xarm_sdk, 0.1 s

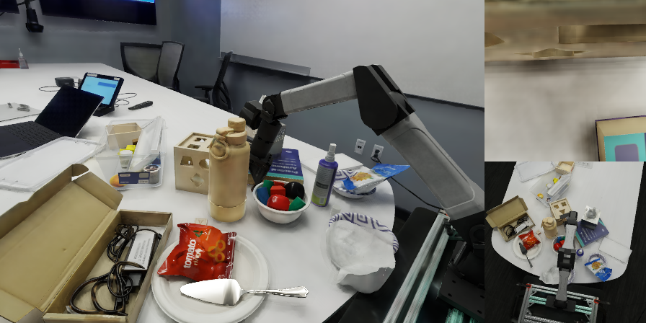R 508 34 28, 26 17 -95, 54 -84 -1, 0. Camera 74 569 429, 62 -65 -44, -70 -71 7
arm.set_servo_cartesian([508.1, 34.5, 28.5, -179.7, -18.3, 32.3])
arm.set_gripper_position(0)

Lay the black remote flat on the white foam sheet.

arm.set_servo_cartesian([508.6, 32.0, 18.2, -180.1, -17.1, 31.9])
